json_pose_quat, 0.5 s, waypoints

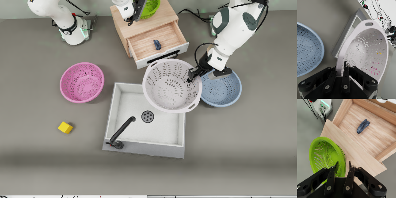R 63 -70 260, -39 21 -90, 79 -42 -44, 41. L 458 206 232, 19 -43 -88, 37 -81 47, 15. Camera 843 23 1026, -34 -3 -94, 1 100 -4
{"right": {"position": [0.063, -0.070, 0.260], "rotation": [0.196, -0.834, -0.502, 0.117], "gripper": 0.041}, "left": {"position": [0.458, 0.206, 0.232], "rotation": [0.235, 0.949, 0.205, 0.049], "gripper": 0.015}}

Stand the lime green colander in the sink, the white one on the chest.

{"right": {"position": [0.065, -0.070, 0.264], "rotation": [0.197, -0.834, -0.502, 0.117], "gripper": 0.000}, "left": {"gripper": 0.000}}
